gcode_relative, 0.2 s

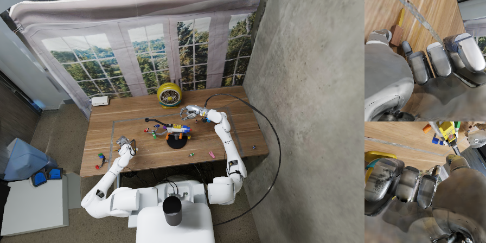R 580 -72 289, -16 68 -71, -98 -18 6, 18, tips -34 -151 236, -33 -176 236, -11 -149 138, 8 -150 135, 27 -154 126. L 500 422 22, -6 70 -72, 100 9 0, 25, tips -52 150 232, -51 182 232, -27 152 133, -6 155 129, 17 164 122. Camera -182 -35 1406, 55 -3 -84, -7 -100 -1

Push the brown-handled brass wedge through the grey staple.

T1 G91 G1 X0.0 Y0.0 Z0.0 A0.0 B0.0 C0.0 S19.9
T2 G91 G1 X-0.2 Y1.9 Z-4.0 A0.0 B0.0 C0.0 S27.5
